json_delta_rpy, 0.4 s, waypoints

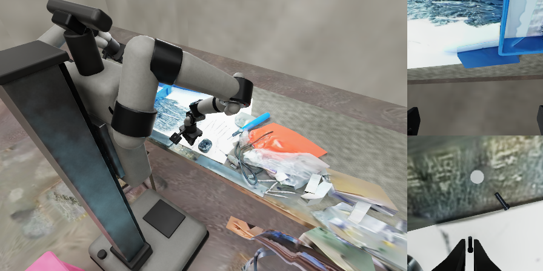R 310 -43 13, 0 0 -100, 22 98 0, 6. L 276 249 362, 57 1 -82, 1 100 2, 89. Camera -274 -513 775, 60 41 -69, 57 -82 0

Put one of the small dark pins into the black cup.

{"right": {"position": {"x": -1.5, "y": 1.2, "z": 0.5}, "rotation": {"roll": 0.0, "pitch": 0.1, "yaw": 0.0}, "grip": 0.00}, "left": {"position": {"x": 0.0, "y": 0.0, "z": 0.1}}}
